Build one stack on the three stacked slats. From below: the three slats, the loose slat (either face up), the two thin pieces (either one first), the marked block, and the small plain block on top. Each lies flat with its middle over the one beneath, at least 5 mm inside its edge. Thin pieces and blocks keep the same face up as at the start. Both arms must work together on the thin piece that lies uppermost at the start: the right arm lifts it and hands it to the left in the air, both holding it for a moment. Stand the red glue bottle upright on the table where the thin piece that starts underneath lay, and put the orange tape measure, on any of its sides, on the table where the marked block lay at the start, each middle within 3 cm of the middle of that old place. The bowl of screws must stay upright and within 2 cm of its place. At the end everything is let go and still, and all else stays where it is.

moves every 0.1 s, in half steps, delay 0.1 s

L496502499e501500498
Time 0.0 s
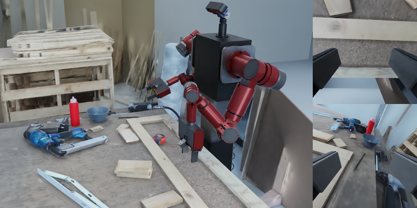C520 R483686803413535466456472585078e607655850 L539688595499600502462498592078e584666609

L486510493499498504500e505502498
L473520481498494510500e510504495
L463530473498492512500e515506493
L456538464495492513500e516506491
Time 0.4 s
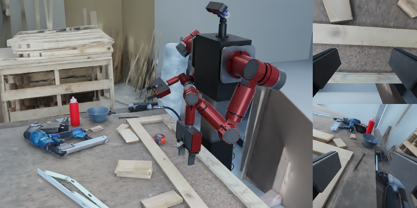C520 R483686803413535466456472585078e607655850 L533692592492600501459496591078e585666608

L451542454492492516500e519508490
L452544446492490516500e521508489
L456546439490490515500e521508489
L458544435487492517500e523508489
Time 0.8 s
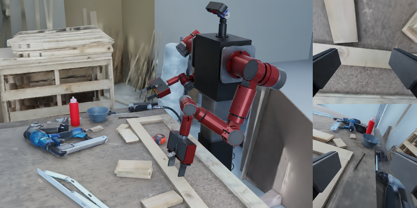C520 R483686803413535466456472585078e607655850 L521701581478597493453496588078e590668606

L464542436487494517500e523508489
L472538436488496515500e523506489
L479532441487496512500e521506491
L485524449488496510500e515504493
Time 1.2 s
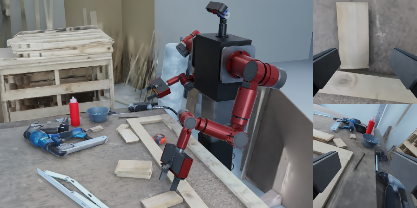C520 R483686803413535466456472585078e607655850 L513709567466592482450498587078e594669604

L492518465493498506500e511502493
L497512480497500503500e506500496
L499504491e503500499
hold
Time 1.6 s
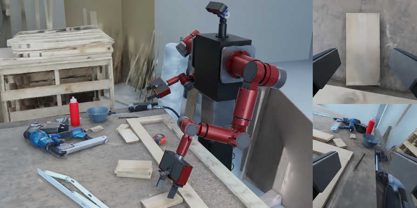C520 R483686803413535466456472585078e607656850 L512712562463590479450499587078e596670603

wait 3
R496502499496502499500e496504499
R486506491489504496500e484516496
R473510481478508490500e468532495
R460514470467512486500e450546490
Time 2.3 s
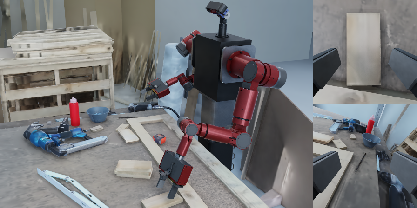C520 R479688800413537466459487590078e601661848 L512712562463590479450499587078e596670603

R448516455460512481500e435556486
R442518442456512475500e417562482
R438514426452512474500e403562479
R437512411452508469500e388558474
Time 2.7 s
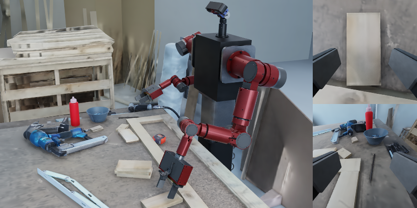C520 R468693789417542462469522592078e586671845 L512712562463590479450499587078e596670603

R439508401454506464500e376550471
R443498394459504461500e367540468
R452490393465500462500e361526466
R460482396470500459500e361510466
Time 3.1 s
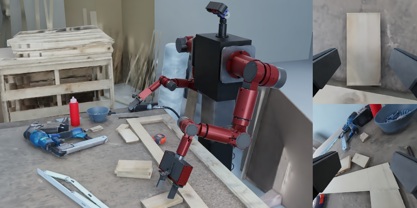C520 R458696767431552450485558580078e560679839 L512712562463590479450499587078e596670603

R468476407479498458500e361496466
R474470420486498463500e368484466
R479466435492500465500e379472470
R486464450497500467500e391464472
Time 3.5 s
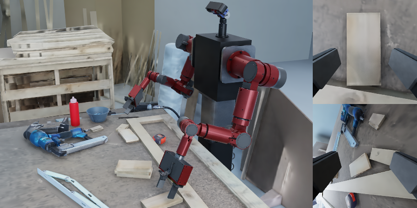C520 R454692749452566442507569572078e533677832 L512712562463590479450499587078e596670603

R489462466501502475500e404460477
R491464478505502481500e422460482
R494472487506502483500e435464485
R494476493504502489500e455472490
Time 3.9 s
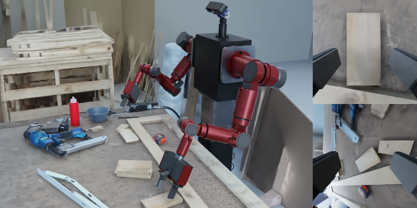C520 R453686743465576445521563574078e515669828 L512712562463590479450499587078e596670603

R494484498502502494500e475484493
R498492499e491494497
hold
hold
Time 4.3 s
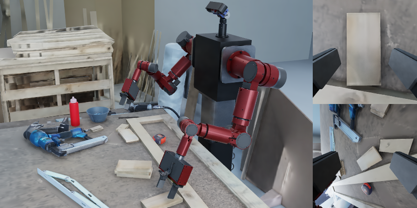C520 R453684743466577446523563575078e511667826 L512712562463590479450499587078e596670603

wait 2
R496502500501502498500e498498495
R483506500498508493500e495496485
R469510497497518486500e491494473
R462516494497524480500e487490461
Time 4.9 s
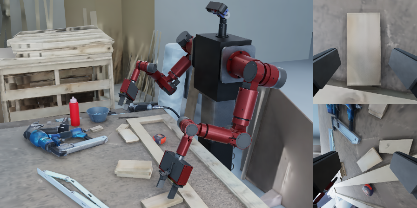C520 R449686744466579448532561572078e510666823 L512712562463590479450499587078e596670603

R459522491495528475500e486488452
R462528486493530467500e486486446
R473534480495530462500e484480439
R489538472496530460500e486478435
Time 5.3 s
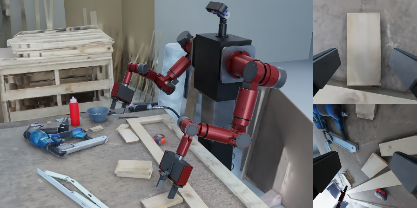C520 R441693742475584452562552559078e507663813 L512712562463590479450499587078e596670603

R505542463496528458500e489476436
R522544457497526456500e491474437
R538540454501520458500e494472440
R549538454503516458500e496472443
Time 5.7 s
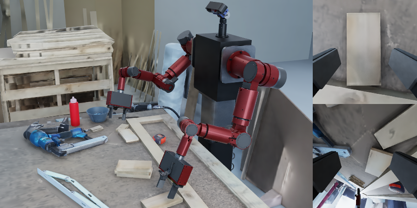C520 R446703734495589455586527544078e506658800 L512712562463590479450499587078e596670603

R553530456502512465500e499474451
R553522462502508471500e501480462
R543516471504504478500e500484472
R525508484502502488500e500488483
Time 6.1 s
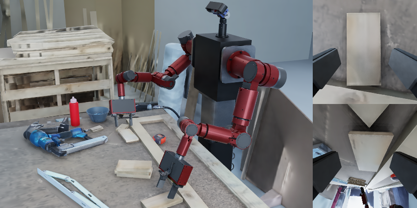C520 R457709726513589457593505537078e505654792 L512712562463590479450499587078e596670603

R509502493e500498494
hold
hold
hold
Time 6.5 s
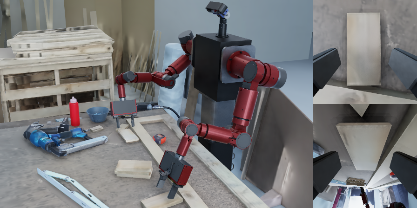C520 R457710726514589457593504537078e505653790 L512712562463590479450499586078e596670603

hold
R500506500 L503508499504498501500
R498510499 L503516497507498505500
R498512499 L504518495507500505500
R496510499 L506518496508500503500
R496510499 L505516498
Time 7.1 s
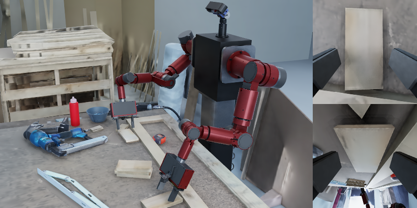C520 R457712726514589457593504537078e505653790 L512715561460590484449493586078e597670603

R496510499 L503514499
R498510499 L499512502
R500510500 L498508506
R500512500 L499510504498500499500
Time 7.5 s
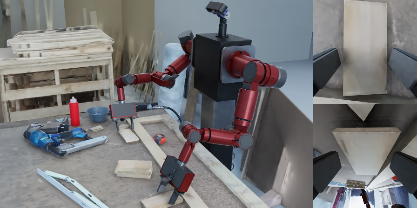C520 R456715725514589457593504537078e505652790 L512718561460590484449493586078e598671603

R502514501 L499512502
R502512501 L501516503493500495500
R500510500 L502518501488500491500
R500504500 L501512503495500496500
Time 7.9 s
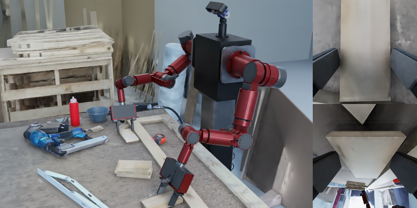C520 R456717726514589457593504537078e505652790 L512721561463590479449500586078e598671604

R500500500500498500494 L499504504500500500494
R500500500500498500494 L499500502500500500494
R498498499500500500488 L500500500500500500488
R498498499500500500488 L500500500500500500494
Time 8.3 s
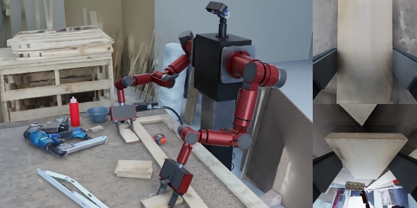C520 R456717726514589457593503538072e505652790 L512721561463590478449500586074e598671604

R500500500500500500488 L499500502500500500488
R500500500500500500494 L500500500500500500494
R500500500500500500494 L500500500500500500494
R500488500500500500494 L500488500500500500494
